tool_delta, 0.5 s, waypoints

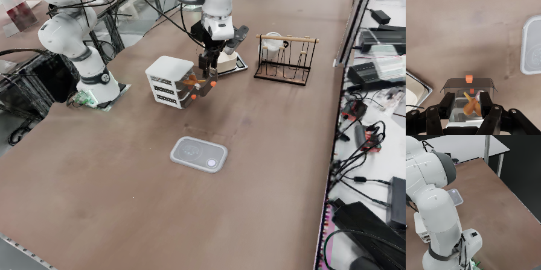R -37 523 767, -18 97 13, -51 2 -86, 43. Camera 708, -9 75 65, 99 12 0

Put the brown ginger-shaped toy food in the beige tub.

R459500550497501500499
